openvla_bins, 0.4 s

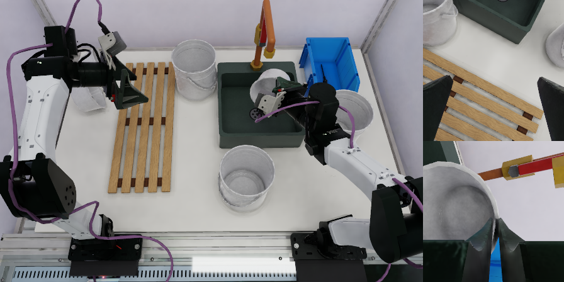R 185 -166 890, -54 -64 54, 23 -73 -64, 5. L -187 -139 827, 85 -12 51, 44 69 -57, 87. Camera 943, -1 -48 -88

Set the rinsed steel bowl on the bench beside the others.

118 133 125 148 140 112 0 137 128 122 135 134 138 255
